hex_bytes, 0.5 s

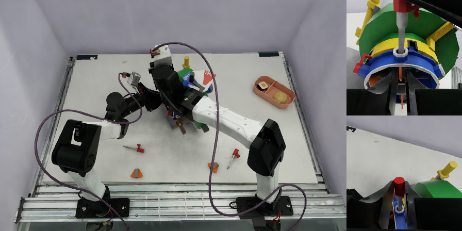R -58 674 586, -23 20 95, 96 -9 25, 16. L -51 773 546, 85 -12 51, 39 -50 -77, 11. Camera 971, -2 86 51, 100 2 0

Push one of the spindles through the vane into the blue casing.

7F67FA7FF7F87F9804FFF8008067FD800800800FFF
